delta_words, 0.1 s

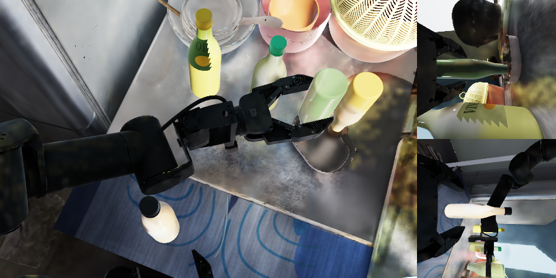R -74 758 61, -28 4 96, 96 0 28, 99. L 212 694 322, 97 -1 23, -23 0 97, 73. Camera 850, 0 94 34, 100 0 0

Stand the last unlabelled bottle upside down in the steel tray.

R left 2 down 1 away 26 tipaway 0 open 1 L left 9 up 8 near 3 open 1
